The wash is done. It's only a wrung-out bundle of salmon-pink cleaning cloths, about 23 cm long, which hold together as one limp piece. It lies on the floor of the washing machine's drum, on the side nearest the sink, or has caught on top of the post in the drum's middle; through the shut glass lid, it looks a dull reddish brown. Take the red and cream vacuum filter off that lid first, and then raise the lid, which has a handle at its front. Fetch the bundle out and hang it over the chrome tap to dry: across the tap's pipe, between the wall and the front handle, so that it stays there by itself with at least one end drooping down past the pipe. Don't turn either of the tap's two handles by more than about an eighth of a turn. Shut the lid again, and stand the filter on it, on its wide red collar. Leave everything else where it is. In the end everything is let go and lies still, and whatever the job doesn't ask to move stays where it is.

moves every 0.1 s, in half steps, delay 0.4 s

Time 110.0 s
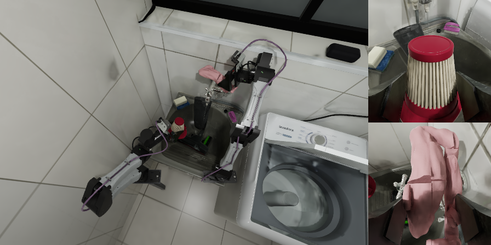C562 R548652395424534555559502581074 L488691346579502561561498421073

R506532517495502487500
R506530512495504489500
R508530512495504489500
R508532512494504488500
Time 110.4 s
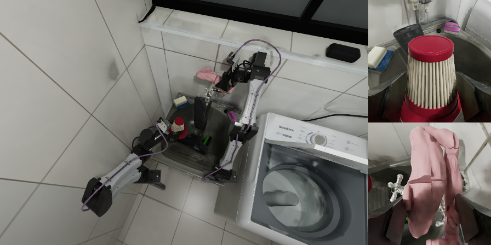C562 R546656397424539552557500582074 L488691346579502561561498421073

R508524512498504487500
R510520511497504490500
R510516511498504492500
R512508510501504493500
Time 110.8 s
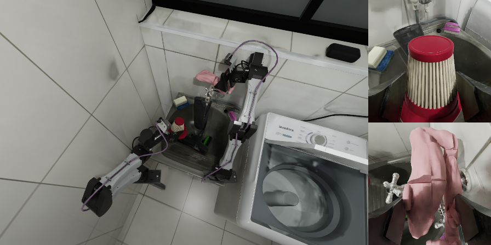C562 R545659398425542551557501582074 L488691346579502561561498421073

R512508510501504493500
R511508508501504493500
R511508508501504493500
R509506509500502496500
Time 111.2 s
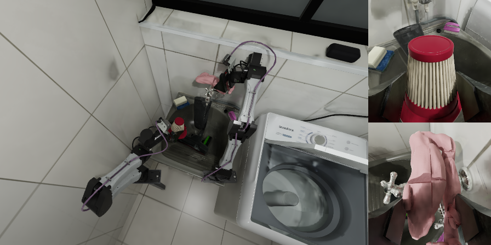C562 R545661398426544550557501582074 L488691346579502561561498421073

R506504508
R504502507
R501504502
hold
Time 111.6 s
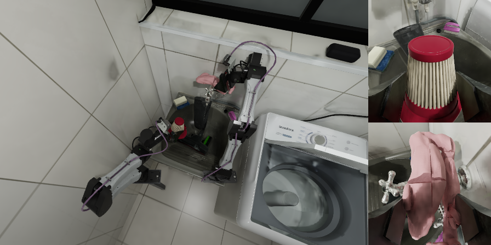C562 R546661398427546551557500582074 L488691346579502561561498421073

hold
hold
hold
hold
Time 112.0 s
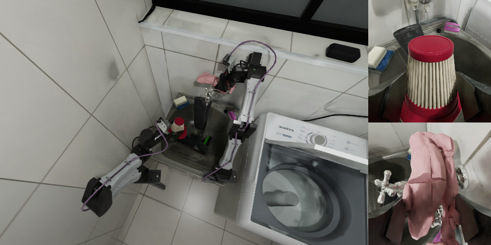C562 R547662399428546551558499582074 L488691346579502561561498421073

hold
hold
hold
hold
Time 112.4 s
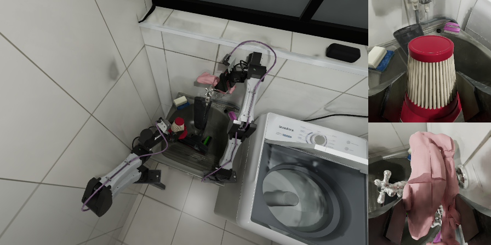C562 R547662399428547551558499582074 L488691346579502561561498421073

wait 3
R498506501499500498500
R496512502497500495500
R496514502496500493500
R496520502495500491500
R496524502494500492500
R500522500494502492500
R500526500494502492500
R500530500491502491500
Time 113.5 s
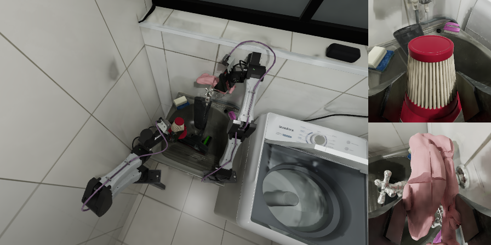C562 R546662399428548551557499582074 L488691346579502561561498421073

R499528498491502491500
R498526496490502494500
R497524495490502494500
R497524495488504495500
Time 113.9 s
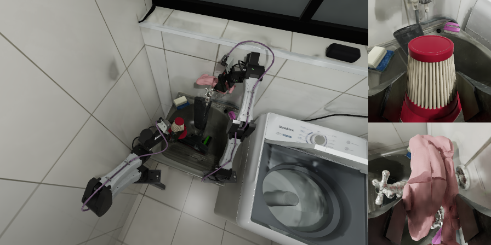C562 R546663400429549551557497582074 L488691346579502561561498421073

R497524495488504495500
R499524494489504497500
R497522490487502497500
R496518488488502499500
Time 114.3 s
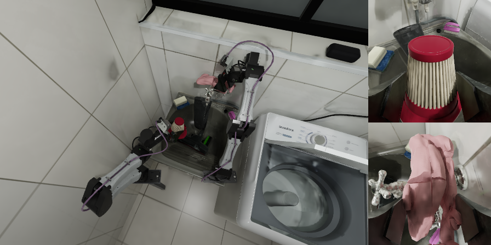C562 R546664401430550551556495582074 L488691346579502561561498421073

R497518486487502500500
R497518486487502500500
R495516487487502500500
R495516487487502500500 L505494506508500489490
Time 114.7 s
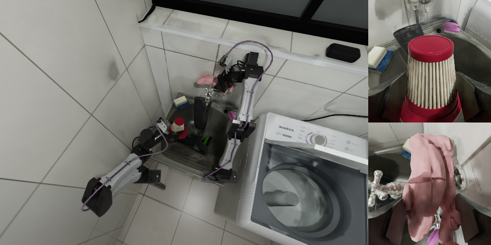C562 R546664402431550552557493582074 L488691346579502561561498421073

R497516486487502500500 L511490512515500481490
R497516486487502500500 L515486517520500474490
R497516486487502500500 L515480517521500471490
R497516486487502500500 L514464513525498469490
R497516486487502500500 L508448507527498468490
R497516486487502500500 L506444508529498469490
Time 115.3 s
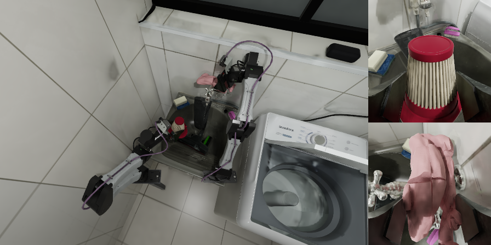C562 R546664402431550552557493582074 L488692348579497561561499421073

R495516487487502500500 L504452507526498471490
R497516486487502500500 L504462507523498470490
R497516486487502500500 L501466502518496478490
R497516486487502500500 L496468497513496482490
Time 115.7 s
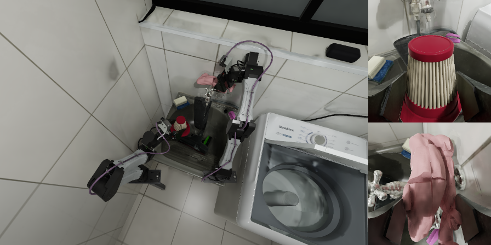C562 R546665402431550552556493582074 L491693351578487561561498421073

R497516486487502500500 L492468493511496486490
R497516486487502500500 L491480496506496490490
R497516486487502500500 L494494496501498493490
R497516486487502502500 L495502498
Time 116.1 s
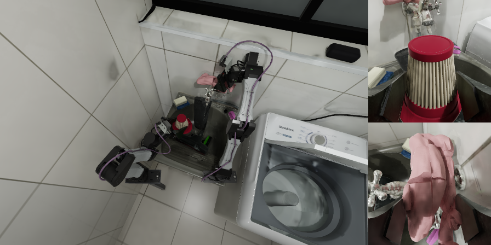C562 R546665402431551552556493582074 L493691353577475559561499420073

R497516486487502502500 L495504498
R495516487487502500500 L498506501
R497516486487502500500 L498504501
R497516486487502502500
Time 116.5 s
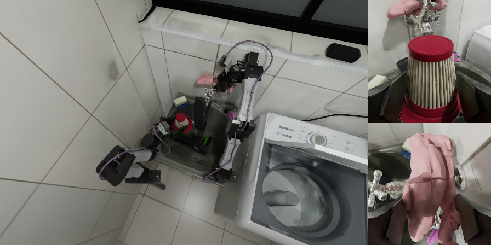C562 R546665402431551552556493582074 L493687352575469558561500421073

R497516486487502502500
R497516486487502502500
R496514484487502502500
R496514484487502502500
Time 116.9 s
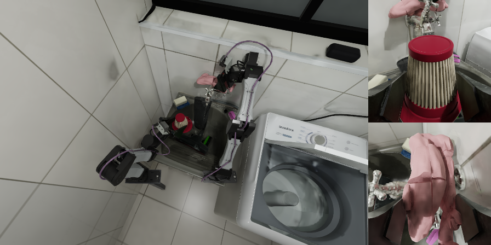C562 R546665402431551552556493582074 L492687352575468559562499421073

R496514484486502503500
R496514484485502501500
R496514484487502502500
R496514484487502502500
R498516487487502502500
R497514486487502502500
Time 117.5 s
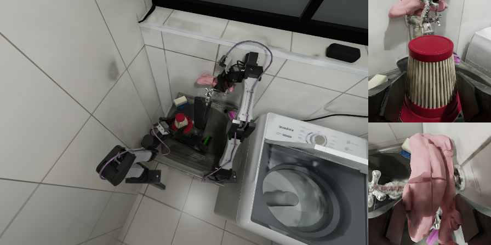C562 R546665402431551552556493582074 L492687352575468559561498421073

R497512486487502502500
R501504488496500500500
R503496492504498495500
R504490495514494488500
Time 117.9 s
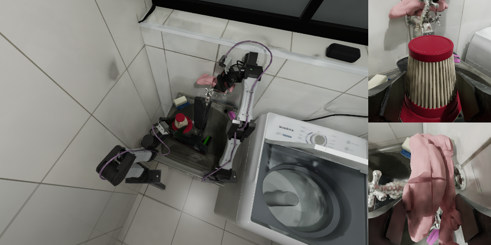C562 R546665402431551552556493582074 L492687352575468559561498421073

R508486498521494485500
R508490503529492474500
R511494508535492467500
R514496513537492463500
R514496520536494466500
R515492521529496474500
